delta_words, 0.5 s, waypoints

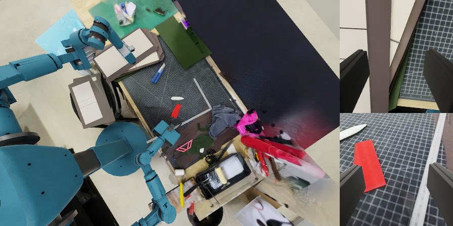R 37 818 36, 53 57 63, 77 -2 -64, 55. L -243 754 420, 8 99 6, 64 0 -77, 47. Camera 878, 0 99 11, 100 0 0

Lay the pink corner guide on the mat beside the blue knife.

R right 47 down 17 near 173 tipaway 1 cw 18 open 1 L right 0 open 1
